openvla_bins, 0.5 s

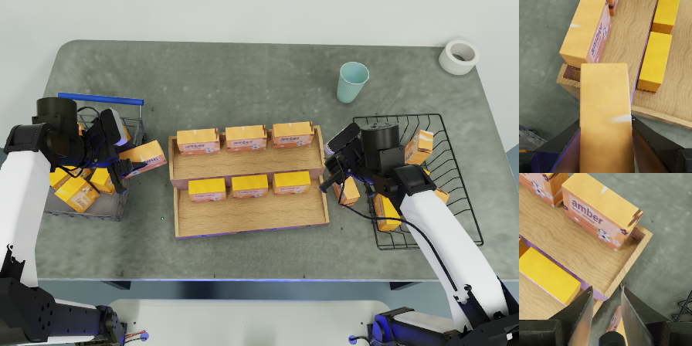R 162 -36 794, -35 -20 92, 76 -63 16, 20. L -260 -33 764, 50 4 87, 40 87 -27, 34. Camera 883, 3 -43 -90

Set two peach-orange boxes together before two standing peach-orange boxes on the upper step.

144 140 152 99 151 154 152 128 128 128 128 128 128 55
